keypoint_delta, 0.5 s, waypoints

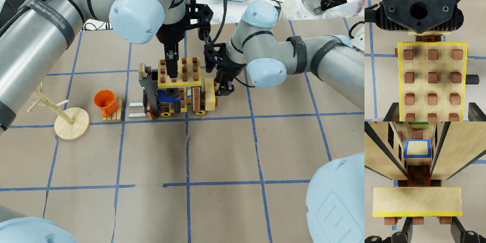R 88 694 447, -25 97 0, -4 -1 100, 51. L -54 535 425, -3 100 0, 4 0 -100, 84. Camera 802, -5 91 42, 100 5 0

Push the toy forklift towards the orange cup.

R499504500500500503501500494 L500500500500500495500500504
